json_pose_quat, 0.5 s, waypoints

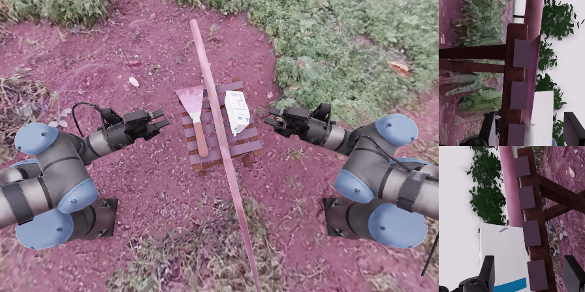R 322 -157 222, 38 93 0, -10 4 -99, 53. L 318 182 220, 43 -90 0, 8 4 100, 54. Camera 74 3 750, 27 0 -96, 0 -100 0
{"right": {"position": [0.322, -0.157, 0.222], "rotation": [0.700, -0.685, 0.175, -0.097], "gripper": 0.053}, "left": {"position": [0.318, 0.182, 0.220], "rotation": [0.696, 0.682, 0.189, 0.125], "gripper": 0.054}}

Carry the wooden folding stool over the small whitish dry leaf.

{"right": {"position": [0.322, -0.146, 0.216], "rotation": [0.691, -0.689, 0.153, -0.155]}, "left": {"position": [0.314, 0.172, 0.216], "rotation": [0.686, 0.685, 0.176, 0.173], "gripper": 0.053}}
